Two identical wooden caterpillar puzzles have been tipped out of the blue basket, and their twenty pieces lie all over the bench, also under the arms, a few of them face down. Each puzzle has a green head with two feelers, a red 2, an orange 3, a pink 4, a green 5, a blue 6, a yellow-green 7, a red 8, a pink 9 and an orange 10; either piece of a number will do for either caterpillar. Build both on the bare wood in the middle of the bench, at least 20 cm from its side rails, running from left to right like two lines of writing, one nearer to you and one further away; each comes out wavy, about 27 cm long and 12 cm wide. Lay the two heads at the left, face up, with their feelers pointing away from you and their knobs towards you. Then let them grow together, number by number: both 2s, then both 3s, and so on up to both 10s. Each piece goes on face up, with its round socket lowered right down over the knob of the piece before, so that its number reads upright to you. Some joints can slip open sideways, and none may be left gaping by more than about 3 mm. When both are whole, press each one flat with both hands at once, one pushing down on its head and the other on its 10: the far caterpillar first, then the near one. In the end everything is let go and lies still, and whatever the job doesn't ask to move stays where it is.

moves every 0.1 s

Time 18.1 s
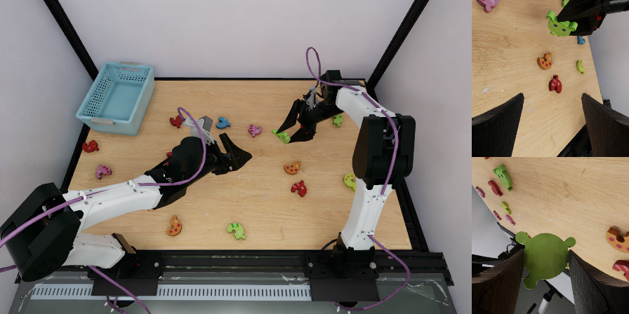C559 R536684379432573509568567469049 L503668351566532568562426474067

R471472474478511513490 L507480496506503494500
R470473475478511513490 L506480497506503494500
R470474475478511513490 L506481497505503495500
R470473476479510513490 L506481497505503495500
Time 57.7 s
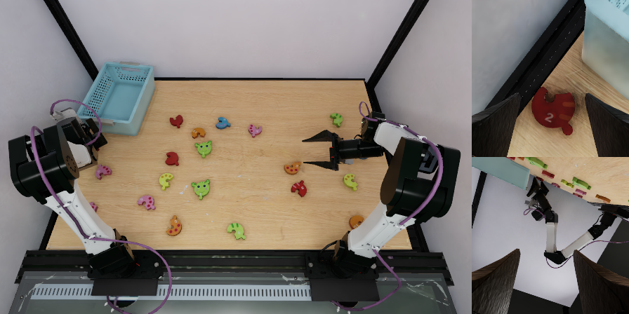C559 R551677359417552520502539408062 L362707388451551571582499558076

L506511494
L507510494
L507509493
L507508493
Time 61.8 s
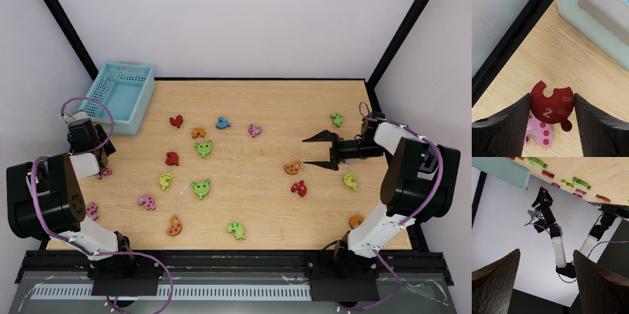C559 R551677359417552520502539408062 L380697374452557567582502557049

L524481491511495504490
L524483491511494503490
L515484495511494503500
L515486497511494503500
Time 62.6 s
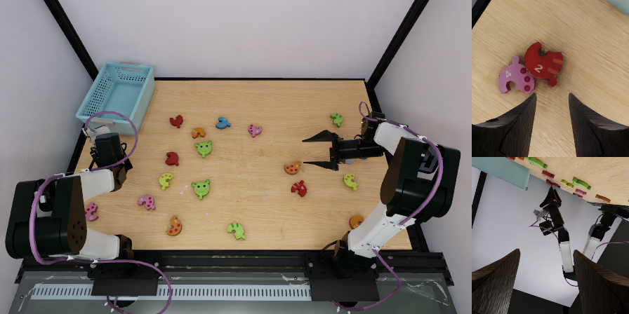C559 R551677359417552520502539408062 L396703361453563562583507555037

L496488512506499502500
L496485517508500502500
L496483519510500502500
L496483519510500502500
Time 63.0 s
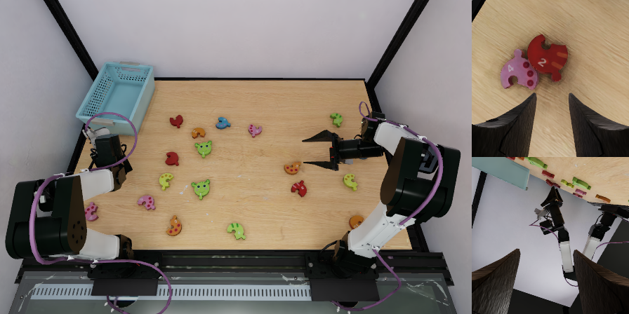C559 R551677359417552520502539408062 L395704360453565560583508555037

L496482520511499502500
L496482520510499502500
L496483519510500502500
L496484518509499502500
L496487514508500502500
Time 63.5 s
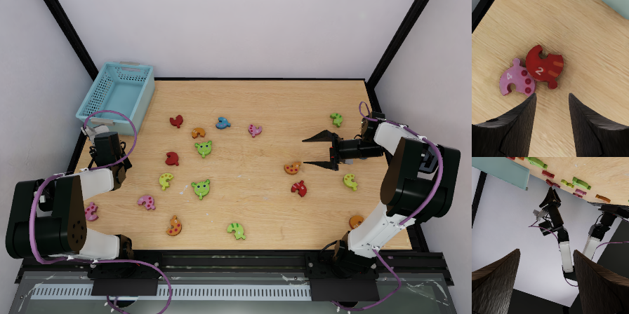C559 R551677359417552520502539408062 L395702363453561564583505556037

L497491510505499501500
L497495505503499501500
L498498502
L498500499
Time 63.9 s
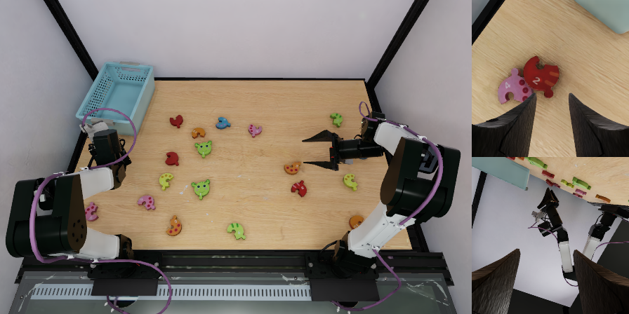C559 R551677359417552520502539408062 L395700366453558566583504556037

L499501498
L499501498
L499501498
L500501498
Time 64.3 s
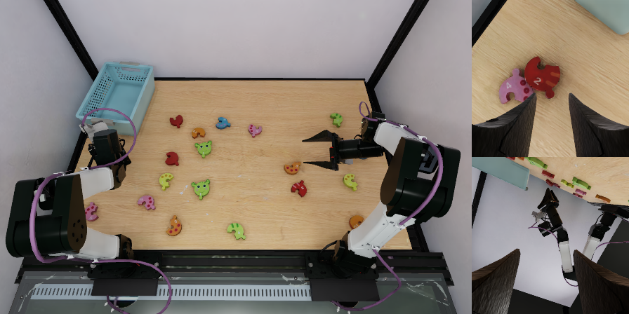C559 R551677359417552520502539408062 L394699365452558566582504556037

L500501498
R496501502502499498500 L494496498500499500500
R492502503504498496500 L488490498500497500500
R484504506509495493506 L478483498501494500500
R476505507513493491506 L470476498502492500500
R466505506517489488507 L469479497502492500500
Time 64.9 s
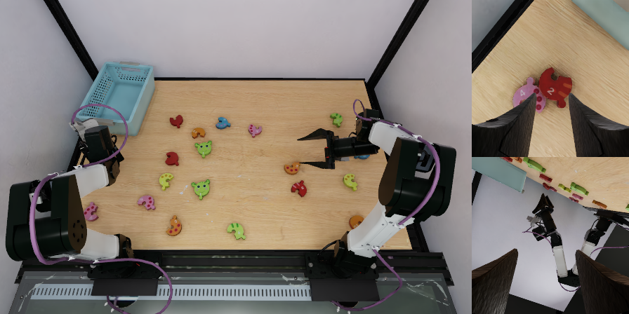C559 R548678360418554519506542409067 L389696366448557564579504561037

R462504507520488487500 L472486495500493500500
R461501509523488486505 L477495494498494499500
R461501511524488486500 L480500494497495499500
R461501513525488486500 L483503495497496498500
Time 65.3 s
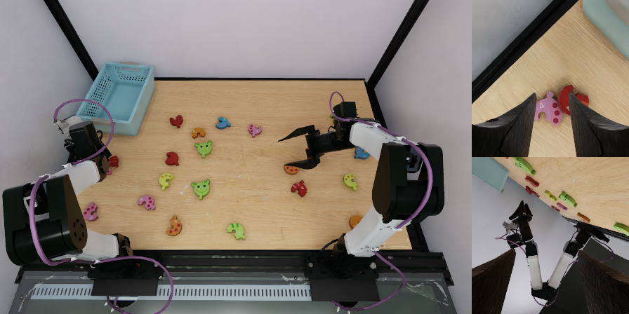C559 R533680361422561516527555421072 L379691365441554559572503569037

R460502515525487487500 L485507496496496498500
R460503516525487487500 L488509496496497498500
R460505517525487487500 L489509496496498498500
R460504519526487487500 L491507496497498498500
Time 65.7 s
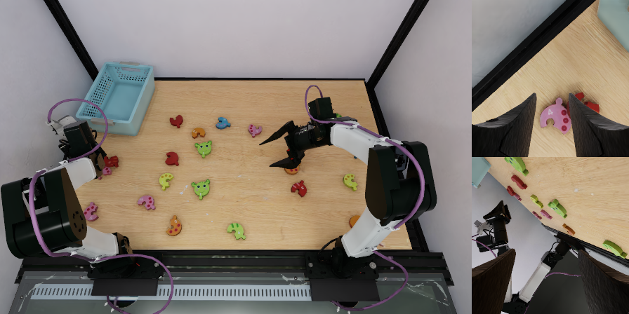C559 R521683361427567515544563436072 L374693364438556555569504573037

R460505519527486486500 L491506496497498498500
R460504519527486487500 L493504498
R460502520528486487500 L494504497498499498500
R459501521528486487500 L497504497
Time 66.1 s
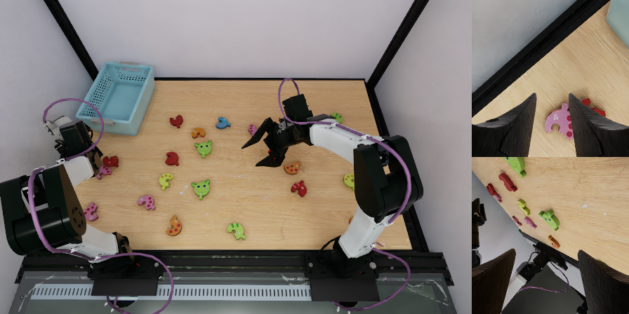C559 R510686362432571516558566453072 L372693364437556554567504574037

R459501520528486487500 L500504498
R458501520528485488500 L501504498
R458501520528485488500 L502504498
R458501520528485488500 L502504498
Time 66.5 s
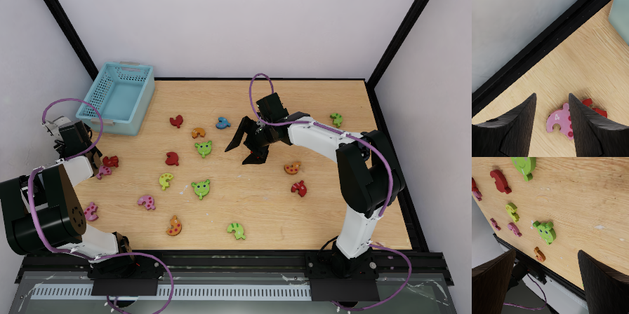C559 R496689363438576520573565479072 L371693364437557553567504575037

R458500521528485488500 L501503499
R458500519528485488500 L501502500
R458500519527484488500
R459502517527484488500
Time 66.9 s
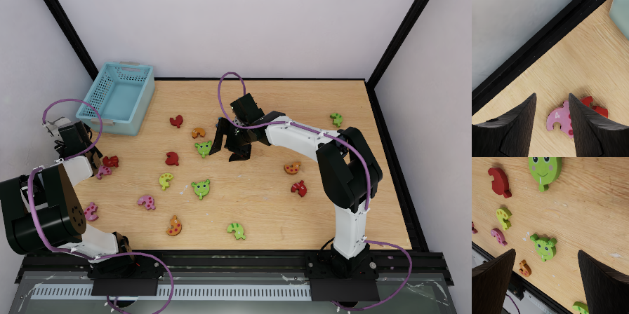C559 R483691365443578525581558504072 L372694363438558553567504574037

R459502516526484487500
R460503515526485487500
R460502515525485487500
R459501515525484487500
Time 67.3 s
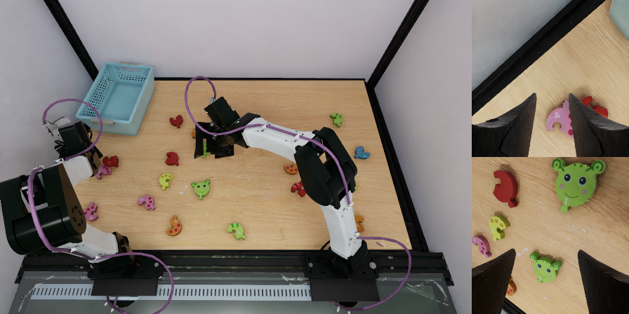C559 R471695367447579530585545528072 L372694363438559553567504574037

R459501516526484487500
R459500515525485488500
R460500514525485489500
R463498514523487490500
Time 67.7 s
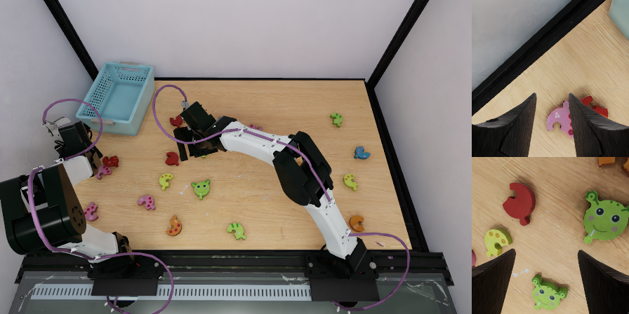C559 R460697369450579536583531547072 L372694363438559553567504574037

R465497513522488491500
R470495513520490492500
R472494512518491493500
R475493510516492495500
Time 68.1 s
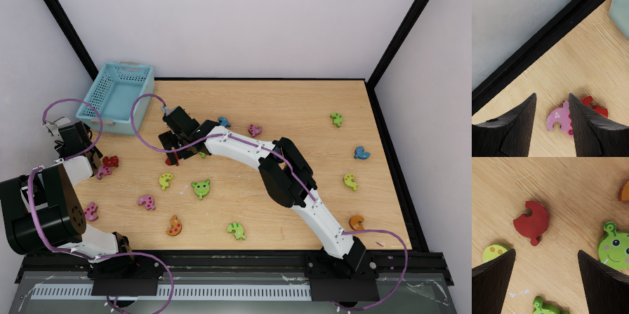C559 R450700370451577541578518560072 L372694363438559553567504574037

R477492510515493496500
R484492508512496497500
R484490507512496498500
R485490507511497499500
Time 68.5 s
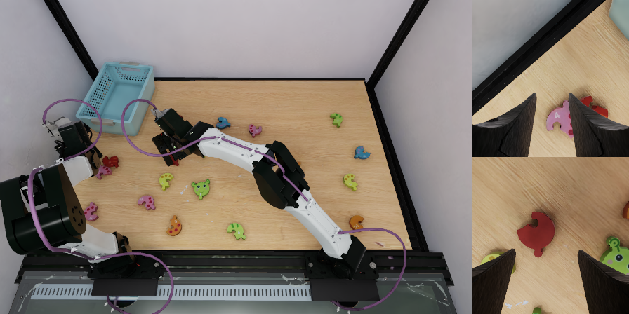C559 R446701372452576543575510566072 L372694363438559553567504574037

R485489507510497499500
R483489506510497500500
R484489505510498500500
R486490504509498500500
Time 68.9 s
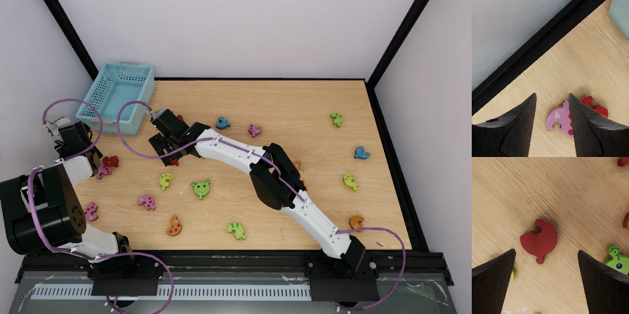C559 R443701372452575545573506568072 L372694363438559553567504574037

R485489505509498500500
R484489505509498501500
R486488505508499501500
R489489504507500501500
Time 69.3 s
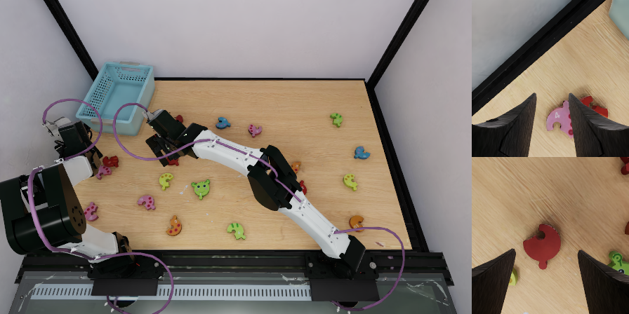C559 R441701373451574546571504570072 L372694363438559553567504574037

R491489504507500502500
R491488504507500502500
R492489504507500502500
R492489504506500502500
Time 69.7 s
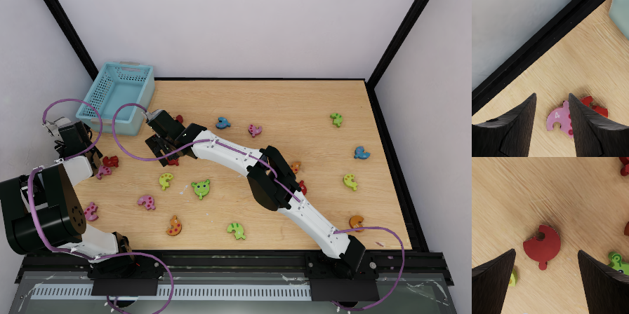C559 R441701373452574546571503570072 L372694363438559553567504574037

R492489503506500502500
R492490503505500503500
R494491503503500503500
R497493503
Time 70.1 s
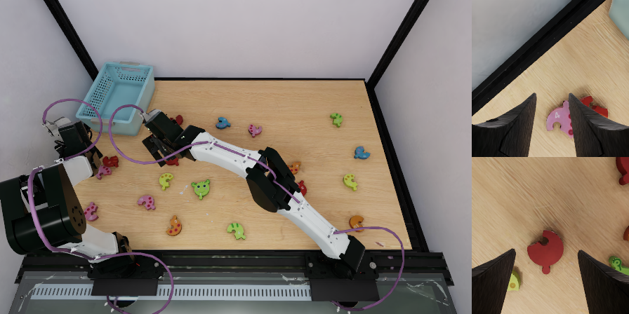C559 R439699373451571549571501570072 L372694363438559553567504574037

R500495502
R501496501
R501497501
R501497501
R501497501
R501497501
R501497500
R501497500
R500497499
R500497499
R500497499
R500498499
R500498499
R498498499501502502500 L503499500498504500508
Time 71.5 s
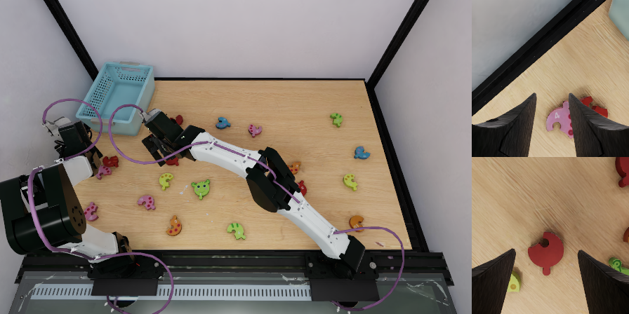C559 R439699373450571550571501570072 L372694364438558553567504574037

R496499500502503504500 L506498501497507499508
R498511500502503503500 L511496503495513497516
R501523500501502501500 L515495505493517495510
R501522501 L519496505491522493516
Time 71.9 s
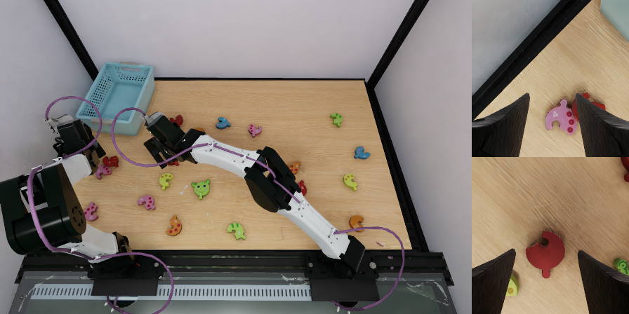C559 R440704373450571550572501570072 L373694365444561556574506567055

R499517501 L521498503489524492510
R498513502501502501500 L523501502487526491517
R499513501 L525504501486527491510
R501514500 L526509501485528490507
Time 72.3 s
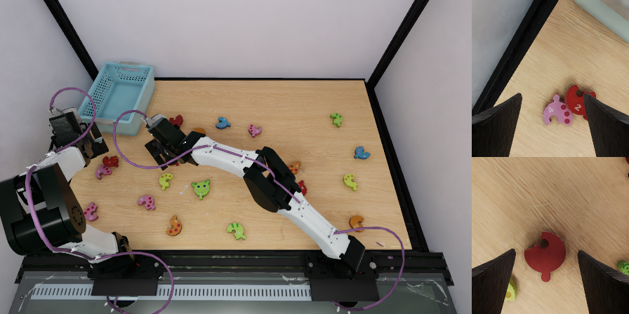C559 R439705373450571550572501570072 L377691368459568561586508550072

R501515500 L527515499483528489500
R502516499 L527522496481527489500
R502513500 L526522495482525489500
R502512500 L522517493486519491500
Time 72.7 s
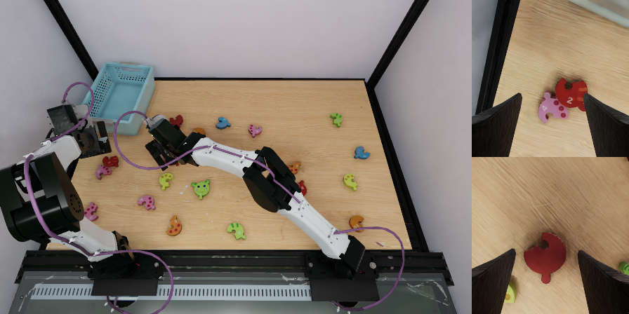C559 R439706373450570550572502570072 L381695371477578558596508528072

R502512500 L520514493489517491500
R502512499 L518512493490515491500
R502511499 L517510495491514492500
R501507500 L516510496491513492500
